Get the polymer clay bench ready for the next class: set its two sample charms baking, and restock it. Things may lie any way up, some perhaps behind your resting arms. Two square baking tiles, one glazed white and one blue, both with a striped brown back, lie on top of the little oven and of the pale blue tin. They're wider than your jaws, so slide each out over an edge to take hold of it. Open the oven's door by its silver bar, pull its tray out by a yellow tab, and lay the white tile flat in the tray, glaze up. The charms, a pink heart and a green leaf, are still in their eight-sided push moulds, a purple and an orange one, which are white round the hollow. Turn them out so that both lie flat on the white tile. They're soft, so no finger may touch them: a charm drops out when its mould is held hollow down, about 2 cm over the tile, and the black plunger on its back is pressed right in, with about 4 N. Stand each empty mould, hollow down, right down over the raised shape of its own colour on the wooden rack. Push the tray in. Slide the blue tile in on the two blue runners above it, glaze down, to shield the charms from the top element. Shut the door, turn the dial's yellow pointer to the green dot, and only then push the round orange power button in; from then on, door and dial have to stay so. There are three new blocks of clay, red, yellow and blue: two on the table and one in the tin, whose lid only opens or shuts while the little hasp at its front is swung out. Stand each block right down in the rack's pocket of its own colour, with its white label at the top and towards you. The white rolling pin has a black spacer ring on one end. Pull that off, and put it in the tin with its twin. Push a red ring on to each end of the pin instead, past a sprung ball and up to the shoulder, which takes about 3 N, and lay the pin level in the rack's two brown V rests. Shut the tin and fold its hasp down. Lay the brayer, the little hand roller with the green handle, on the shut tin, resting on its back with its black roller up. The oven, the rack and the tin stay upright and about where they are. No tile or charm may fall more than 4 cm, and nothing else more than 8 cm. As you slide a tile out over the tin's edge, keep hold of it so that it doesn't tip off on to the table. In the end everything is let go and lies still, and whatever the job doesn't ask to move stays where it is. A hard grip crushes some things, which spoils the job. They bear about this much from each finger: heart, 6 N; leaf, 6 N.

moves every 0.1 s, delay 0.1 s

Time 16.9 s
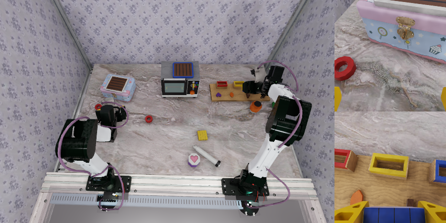C558 R603708420482571568598511514046 L412716388475547584597512522093

R535500506499510499490
R529500504499508499490
R526500505500507499490
R526499503500506499490
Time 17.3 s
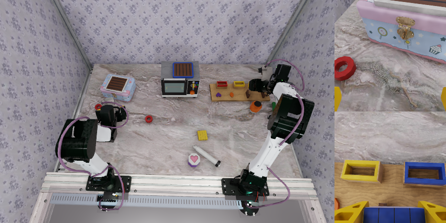C558 R610709422486571569599511509046 L412716388475547584597512522093

R523499502500505499490
R520498502500505499490
R518498502500504499490
R517499502500504499490
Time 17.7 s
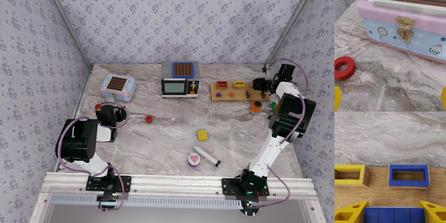C558 R614708423488571570599511506046 L412716388475547584597512522093

R517499502500504499490
R517500501500504499490
R514499500500504499490
R512499499500503499490
